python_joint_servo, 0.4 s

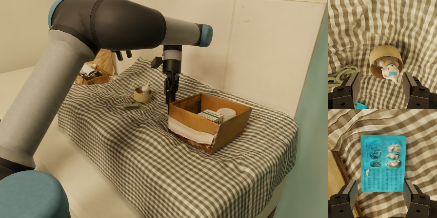R joints -162 -39 53 -73 -103 231, 611 67 227, -41 -37 -83, 37 77 -52, 52. L joints -173 -69 89 -111 -108 -94, 611 361 341, 5 -30 -95, 98 21 -1, 48. Camera -44 -591 699, 60 64 -48, 73 -69 0
right.servo_j([-2.826, -0.679, 0.925, -1.268, -1.794, 4.038])
right.gripper.move(0.052)
left.servo_j([-3.011, -1.198, 1.548, -1.930, -1.883, -1.648])
left.gripper.move(0.048)

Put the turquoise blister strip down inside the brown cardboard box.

right.servo_j([-2.822, -0.671, 0.915, -1.263, -1.789, 4.050])
